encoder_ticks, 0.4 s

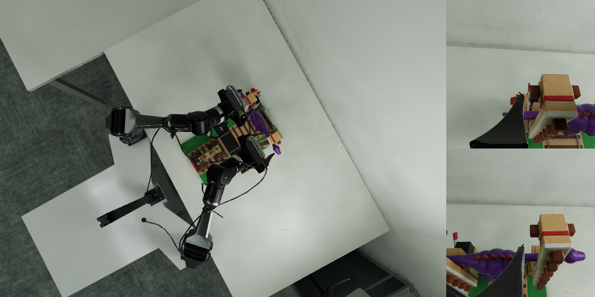R joints 44 108 -107 -45 52 55, 453 -29 316, 86 5 -51, 6 -100 0, 80. L joints -30 97 -97 37 49 -47, 467 144 310, 82 5 -57, 6 -100 0, 77. Camera 294 -5 1331, 2 4 -100, 88 -47 0
2549,3275,835,1538,2643,2677,80,1706,3151,950,2474,2609,1513,77

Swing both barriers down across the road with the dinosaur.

2530,3308,811,1542,2610,2665,80,1706,3151,950,2474,2609,1513,78
